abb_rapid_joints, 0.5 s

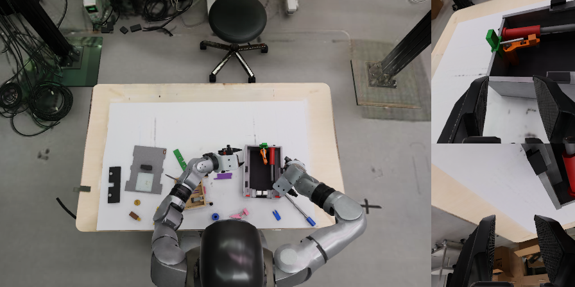R joints -72 -72 93 -7 -33 9 49, 308 -242 113, 39 -22 -89, 60 80 7, 32. L joints -46 16 -35 39 4 -9 -40, 341 -61 109, 32 -83 -45, -92 -15 -37, 39. Camera 65 38 1115, 31 -1 -95, -1 -100 1
T_ROB_R: MoveAbsJ [-72.2,-72.3,93.4,-7.4,-32.6,9.0,48.9], vmax, fine, tool0;
T_ROB_R: g_MoveTo 32.5;
T_ROB_L: MoveAbsJ [-46.4,15.5,-35.1,38.6,4.0,-9.1,-40.0], vmax, fine, tool0;
T_ROB_L: g_MoveTo 38.6;

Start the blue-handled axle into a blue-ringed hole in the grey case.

T_ROB_R: MoveAbsJ [-65.5,-78.5,89.4,-14.0,-20.3,26.2,51.7], vmax, fine, tool0;
T_ROB_R: g_MoveTo 33.6;
T_ROB_L: g_MoveTo 39.3;
